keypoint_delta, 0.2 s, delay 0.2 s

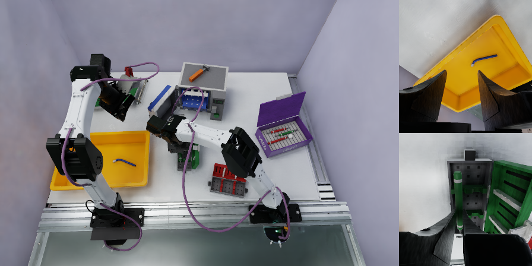R -71 907 429, 8 93 35, 100 -9 2, 9. L -303 750 509, 18 95 24, 78 1 -62, 50. Camera 956, 1 87 49, 100 -1 0

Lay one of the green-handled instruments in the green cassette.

R497513503518500496499501495 L500500500503500497496500503
